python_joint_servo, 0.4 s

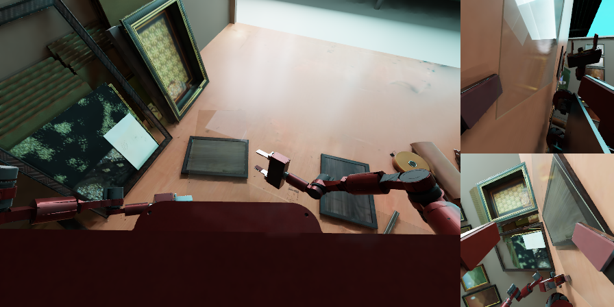R joints 145 -67 -38 59 -91 -46 97, 585 -143 134, 66 72 -21, -30 -1 -95, 92. L joints -125 -59 7 61 -13 33 63, 393 193 54, 27 -88 -38, 11 -37 92, 91. Torso joints 15. Base. Camera 95 0 907, 56 -1 -83, 1 -100 1
right.servo_j([2.539, -1.177, -0.659, 1.034, -1.593, -0.804, 1.696])
right.gripper.move(0.092)
left.servo_j([-2.175, -1.026, 0.123, 1.057, -0.229, 0.583, 1.104])
left.gripper.move(0.091)
torso.move(0.015)
base.move(0.000, 0.000, 0.000)

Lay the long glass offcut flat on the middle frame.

left.servo_j([-2.170, -1.035, 0.115, 1.042, -0.230, 0.611, 1.107])
left.gripper.move(0.092)
base.move(0.000, 0.000, -0.001)
